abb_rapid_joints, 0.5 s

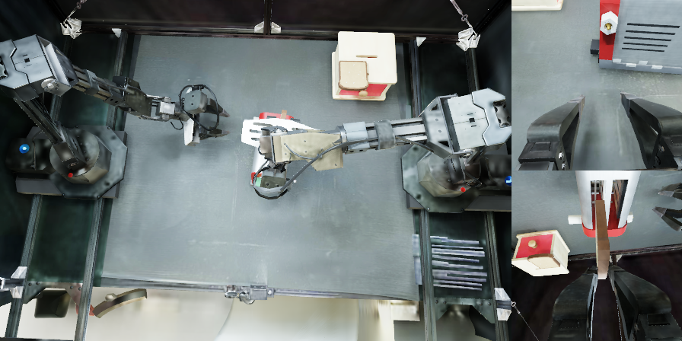R joints 8 17 -17 -29 97 -75, 42 -39 241, 50 -5 -87, 12 99 1, 10. L joints 31 9 62 35 -45 -12, 114 103 55, 3 -88 -48, -100 -4 1, 41. Camera -277 1 1035, 26 2 -97, 4 -100 -1
T_ROB_R: MoveAbsJ [8.1,16.8,-17.5,-28.6,96.8,-75.0], vmax, fine, tool0;
T_ROB_R: g_MoveTo 10.3;
T_ROB_L: MoveAbsJ [30.6,8.8,61.6,35.2,-44.5,-12.5], vmax, fine, tool0;
T_ROB_L: g_MoveTo 41.3;

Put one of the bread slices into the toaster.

T_ROB_R: MoveAbsJ [8.1,17.8,-14.3,-28.3,94.3,-74.5], vmax, fine, tool0;
T_ROB_R: g_MoveTo 0.0;
T_ROB_L: g_MoveTo 42.1;
